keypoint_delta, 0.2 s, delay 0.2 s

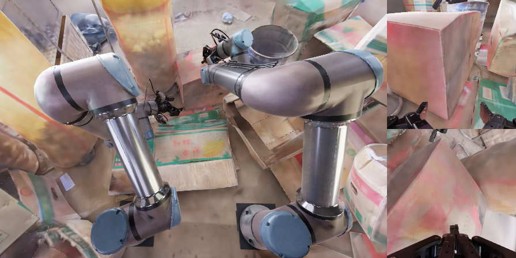R 47 652 737, -49 75 45, -55 -67 51, 0. L -109 805 547, 66 56 50, 60 0 -80, 88. Camera 941, -2 90 43, 100 2 0

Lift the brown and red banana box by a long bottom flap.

R500503500497498502502504498 L501501499498500503503501496
